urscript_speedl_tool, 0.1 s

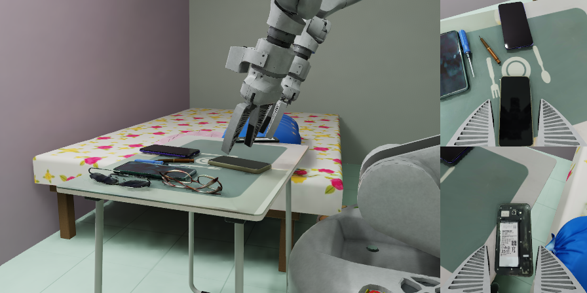R 142 205 1190, -38 92 -5, -12 0 99, 85. L 44 181 883, -30 93 22, 58 0 81, 81. Camera 235, 0 21 98, 100 -1 0

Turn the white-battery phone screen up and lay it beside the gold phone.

speedl(in_tool([-0.001, 0.003, 0.004, 0.00, 0.00, 0.00]), a=5) # right
rq_move(73) # right
speedl(in_tool([0.023, -0.001, -0.029, 0.00, 0.02, 0.00]), a=5) # left
rq_move(81) # left
